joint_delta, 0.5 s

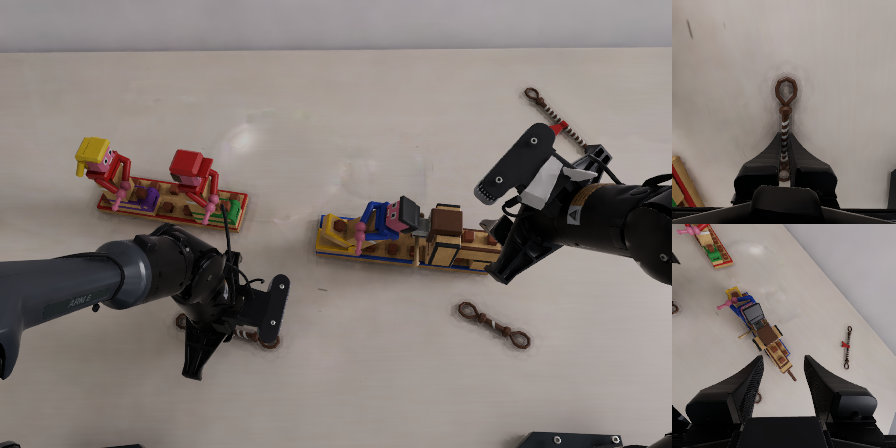R joints 16 66 -47 -3 42 -24, 273 -190 207, 54 21 -82, 68 -68 27, 52. L joints -37 102 -41 -4 35 72, 201 153 13, -1 0 -100, -97 24 1, 7. Camera -4 8 698, 47 -1 -88, -2 -100 0

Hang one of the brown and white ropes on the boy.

R500500500500500500501 L510449495508504509493
